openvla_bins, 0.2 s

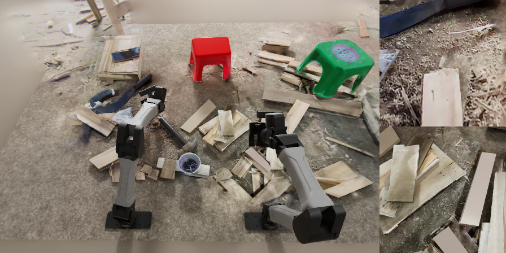R 308 69 918, 0 -12 99, 100 0 0, 74. L -213 -80 1190, -43 -11 90, 83 -45 34, 48. Camera 986, -2 -55 -83

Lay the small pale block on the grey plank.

128 128 128 128 128 128 255 149 129 118 129 138 143 118
